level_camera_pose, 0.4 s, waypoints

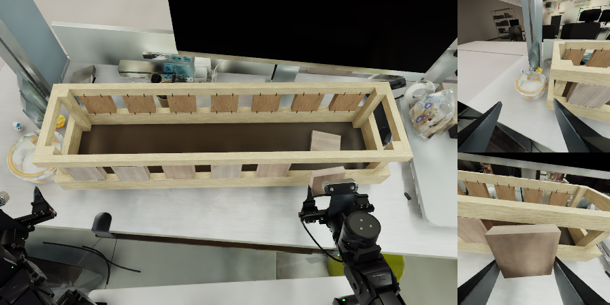R 264 736 287, -6 39 92, 99 -9 10, 77. L -460 706 243, -30 25 92, 95 1 31, 86. Camera 892, 3 89 46, 100 -3 0
R566684322494539592599491510077 L385677311470525592595501531086

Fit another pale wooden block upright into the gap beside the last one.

R565687325499528596600497502036 L385677311470525592595501531087
